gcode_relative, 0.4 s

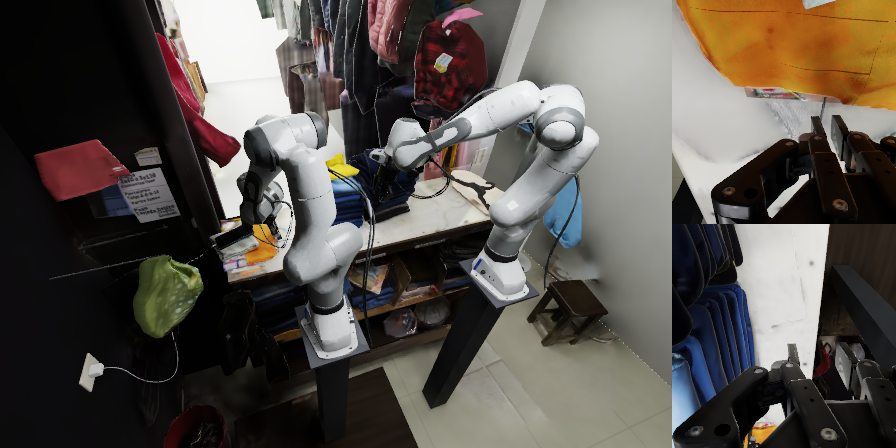R 319 32 221, 0 24 -97, -100 0 0, 34. L 441 437 36, 0 -25 -97, 100 1 0, 12. Camera -603 512 999, 71 -23 -66, -31 -95 0

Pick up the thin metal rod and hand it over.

T1 G91 G1 X0.6 Y0.2 Z-18.9 A1.1 B0.1 C0.3 S34.8
T2 G91 G1 X0.3 Y-0.3 Z0.1 A-0.1 B-0.1 C0.0 S13.0
